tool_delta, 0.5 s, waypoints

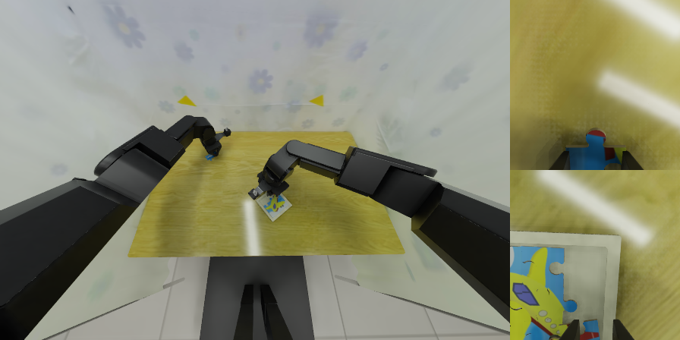R 55 534 201, -15 98 -13, -65 0 76, 17. L -196 584 429, 1 100 1, 58 0 -81, 27. Base. Camera 596, 1 87 49, 100 -1 0

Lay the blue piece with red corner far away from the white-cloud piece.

R500500500500500500501 L496500494500497500495
